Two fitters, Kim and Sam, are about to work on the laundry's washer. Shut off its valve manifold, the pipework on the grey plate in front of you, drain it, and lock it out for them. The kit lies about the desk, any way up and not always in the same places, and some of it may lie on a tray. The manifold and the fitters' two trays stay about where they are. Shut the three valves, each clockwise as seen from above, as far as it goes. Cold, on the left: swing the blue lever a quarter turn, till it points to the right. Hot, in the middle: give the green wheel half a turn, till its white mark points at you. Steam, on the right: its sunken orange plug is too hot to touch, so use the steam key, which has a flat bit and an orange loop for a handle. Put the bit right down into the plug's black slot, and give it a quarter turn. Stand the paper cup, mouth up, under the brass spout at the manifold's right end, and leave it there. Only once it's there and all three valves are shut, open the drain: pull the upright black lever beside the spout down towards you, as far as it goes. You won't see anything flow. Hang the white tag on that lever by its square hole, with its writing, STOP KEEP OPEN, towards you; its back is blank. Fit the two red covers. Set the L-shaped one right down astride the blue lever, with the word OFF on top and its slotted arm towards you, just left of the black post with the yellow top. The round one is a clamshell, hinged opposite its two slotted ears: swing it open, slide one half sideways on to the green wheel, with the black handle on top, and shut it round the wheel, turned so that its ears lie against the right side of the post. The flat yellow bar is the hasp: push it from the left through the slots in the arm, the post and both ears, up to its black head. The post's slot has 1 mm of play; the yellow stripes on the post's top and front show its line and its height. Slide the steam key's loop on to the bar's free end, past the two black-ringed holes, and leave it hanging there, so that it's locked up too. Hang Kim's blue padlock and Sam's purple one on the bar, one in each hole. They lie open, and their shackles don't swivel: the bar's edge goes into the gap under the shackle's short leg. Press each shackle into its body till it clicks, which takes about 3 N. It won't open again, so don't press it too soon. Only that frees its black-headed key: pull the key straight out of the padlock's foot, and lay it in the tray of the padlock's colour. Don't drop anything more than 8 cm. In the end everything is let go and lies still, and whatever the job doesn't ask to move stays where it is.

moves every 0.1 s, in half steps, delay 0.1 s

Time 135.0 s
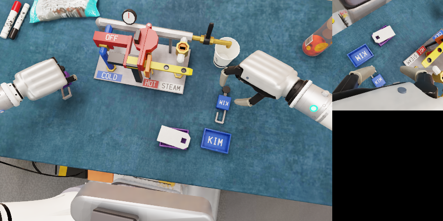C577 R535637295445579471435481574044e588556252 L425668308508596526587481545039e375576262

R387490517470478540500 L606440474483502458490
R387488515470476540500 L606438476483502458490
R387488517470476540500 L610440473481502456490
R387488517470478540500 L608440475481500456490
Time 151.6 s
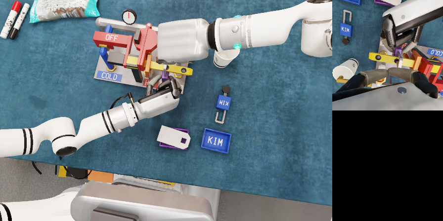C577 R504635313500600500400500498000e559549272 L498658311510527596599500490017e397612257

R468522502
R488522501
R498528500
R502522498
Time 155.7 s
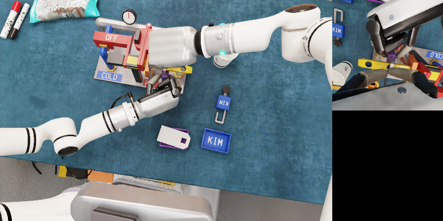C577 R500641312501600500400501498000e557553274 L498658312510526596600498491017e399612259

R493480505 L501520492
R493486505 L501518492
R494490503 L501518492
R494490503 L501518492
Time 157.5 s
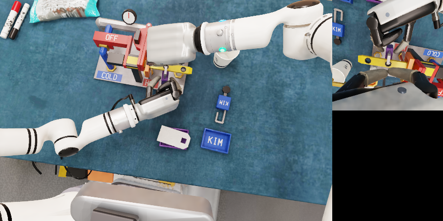C577 R499639313500600500400500498000e557551274 L498661311510528596599500490024e399612259

hold
hold
hold
hold
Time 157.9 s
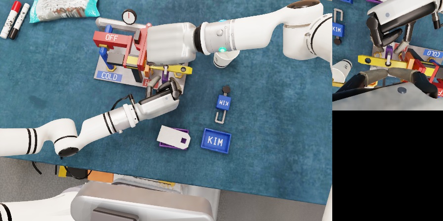C577 R499639313500600500400500498000e557551274 L498660311510527596599500490024e399612259

hold
hold
hold
hold
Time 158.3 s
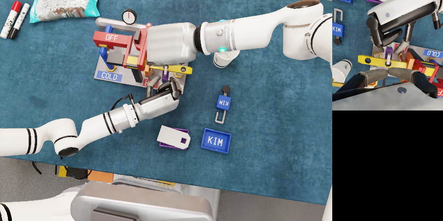C577 R499639313500600500400500498000e557551274 L498660311510527596600500490024e399612259

hold
hold
hold
hold
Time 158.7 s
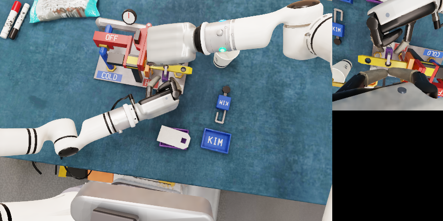C577 R499639313500600500400500498000e557551274 L498660311510527596600500490024e399612259

hold
hold
hold
hold
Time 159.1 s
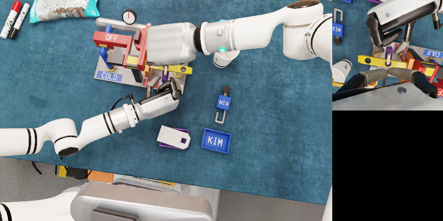C577 R499639313500600500400500498000e557551274 L498660311510527596600500490024e399612259

hold
hold
hold
hold
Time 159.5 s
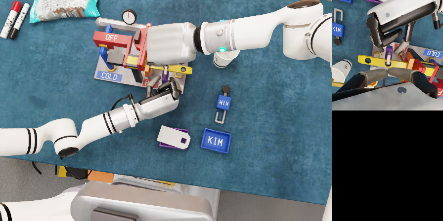C577 R499639313500600500400500498000e557551274 L498660311510527596600500490024e399612259

hold
hold
hold
hold
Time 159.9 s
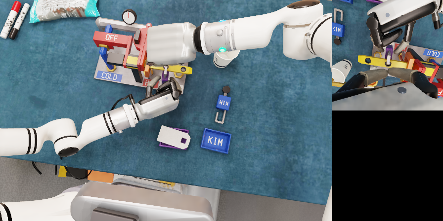C577 R499639313500600500400500498000e557551274 L498660311510527596600500490024e399612259

hold
hold
hold
hold
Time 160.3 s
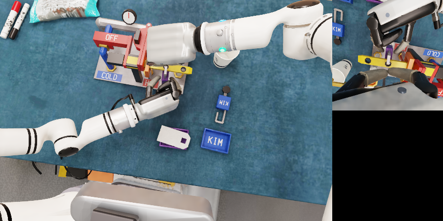C577 R499639313500600500400500498000e557551273 L498660311510527596600500490024e399612258

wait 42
R518500486502504500540 L491494475498500498500
R539502469504510500540 L484486450494498497500
R561530455506518499540 L441492446477488491500
R570554447510520499532 L400496457460480485500
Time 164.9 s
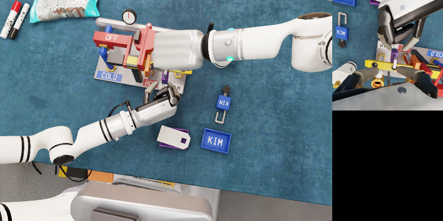C577 R504640309500600505400500502037e563549271 L495658305509531595600497492025e394611254

R577570449508524497521 L379498466456476483500
R574568461510526499509 L383492465458476483500
R577574473510526497505 L382488470458478485500
R574578477508526497500 L382484474456480485500
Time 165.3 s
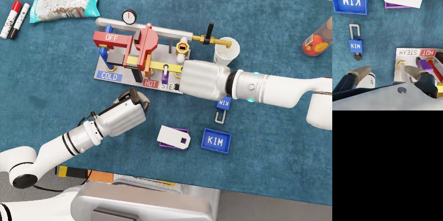C577 R520653300503599515402501517059e577556263 L472656297501559581598484511025e379600245

R573580487508528497500 L379478482456482485500
R576582495508528497500 L380474486458482485500
R574582499508526497500 L379470500460478485500
R573582502510526497500 L382468510457476481500
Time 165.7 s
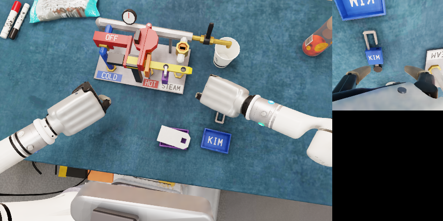C577 R536670298510597520407502536060e586570255 L449652293501583556592477531025e368578244

R540546501506514497500 L387466529457472479500
R508512499 L388464543459470479500
R496500502 L391464553461468478500
L392464557463466478500
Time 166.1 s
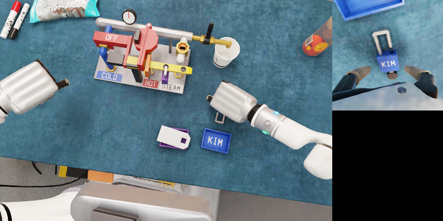C577 R544678298513597522410502544060e587579250 L426645298510596525578476558025e367558247

L436478536481480490500
L479492512
hold
hold
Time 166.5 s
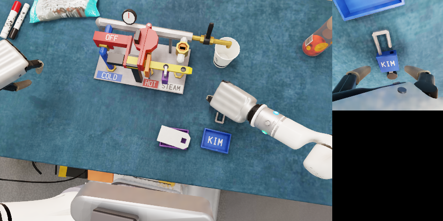C577 R544678299513597522410502544060e587580250 L415641304515598515569479569025e369549248

hold
R500512504
R503522506
R504522504
R504520500
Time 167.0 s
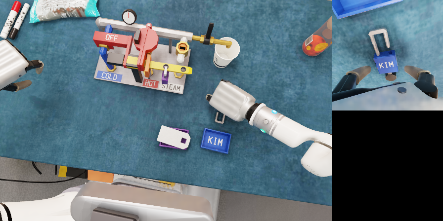C577 R543681300513597522410502544060e586582250 L415641304515598515569479569025e369549248

R504518500
R504516498
R504512498
R504512498
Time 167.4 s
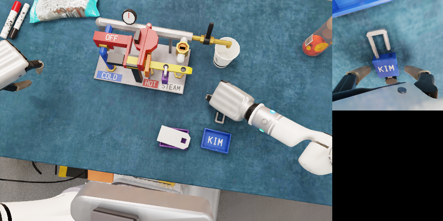C577 R544684301513597523410502544060e585586250 L415641304515598515569479569025e369549248

R504514498
R504512498
R502506496
R502504496
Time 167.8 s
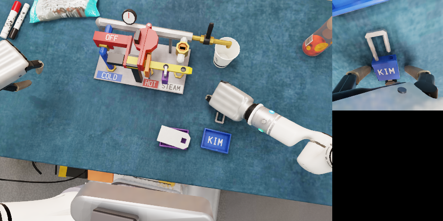C577 R544685301513597522410502544060e584587250 L415641304515598515569479569025e369549248

R502502496
R504502496
R504502496
R504502498
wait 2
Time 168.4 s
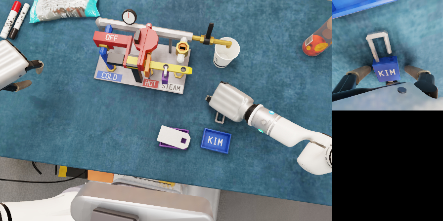C577 R544686300513597522410502544060e584588250 L415641304515598515569479569025e369549248

hold
R500500500500500500460
R500500500500500500460
R500500500500500500462
R500500500500500500464
